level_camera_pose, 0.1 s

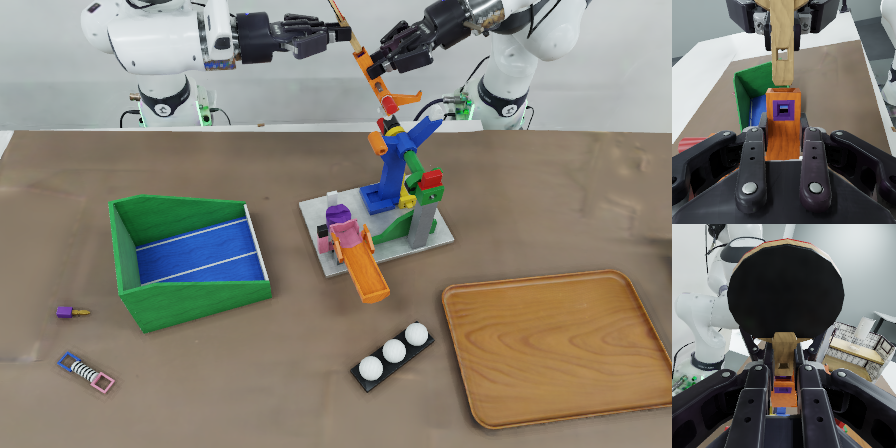R 21 506 732, 98 3 19, 19 -26 -95, 18. L 74 569 727, -85 43 -29, -19 26 95, 31. Camera 896, 2 82 58, 100 -2 0
R505627433598503519519474405018 L519642432415543471481526595031

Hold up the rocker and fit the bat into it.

R506628433598503519519474405000 L519642432415543471481526595000
